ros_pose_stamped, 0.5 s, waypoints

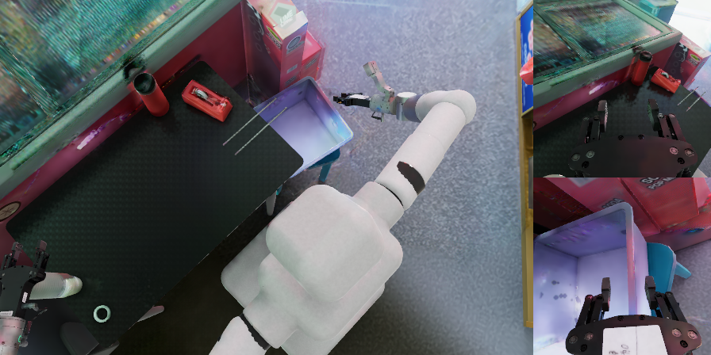R 328 -524 -132, 77 21 -60, -16 -85 -50, 39. L 428 411 424, 69 -66 -29, -63 -75 20, 47. Camera 48 114 1316, 17 -16 -97, -69 -72 0
right_pose: {position: {x: 0.3282, y: -0.5239, z: -0.1321}, orientation: {x: -0.875, y: 0.182, z: -0.399, w: 0.205}}
right_gripper: {position: 0.0386}
left_pose: {position: {x: 0.4285, y: 0.4105, z: 0.4242}, orientation: {x: 0.771, y: -0.219, z: 0.529, w: 0.277}}
left_gripper: {position: 0.0472}

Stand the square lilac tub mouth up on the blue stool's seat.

right_pose: {position: {x: 0.3081, y: -0.5408, z: -0.0823}, orientation: {x: -0.875, y: 0.182, z: -0.401, w: 0.202}}
right_gripper: {position: 0.0388}
left_pose: {position: {x: 0.4285, y: 0.4106, z: 0.4244}, orientation: {x: 0.771, y: -0.219, z: 0.529, w: 0.278}}
left_gripper: {position: 0.0485}
